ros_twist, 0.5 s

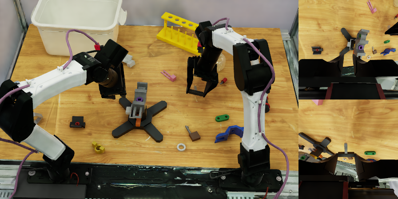R 320 -144 82, 0 24 -97, -5 -97 -24, 55. L 227 126 165, 55 -17 -82, 4 -97 23, 30. Camera -668 0 1199, 64 2 -77, 3 -100 0

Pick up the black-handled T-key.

right_twist: {linear: {x: -0.027, y: 0.008, z: 0.034}, angular: {x: 0.22, y: 0.29, z: -0.33}}
right_gripper: {position: 0.015}
left_twist: {linear: {x: -0.001, y: -0.135, z: 0.012}, angular: {x: -0.16, y: 0.00, z: 0.18}}
left_gripper: {position: 0.030}
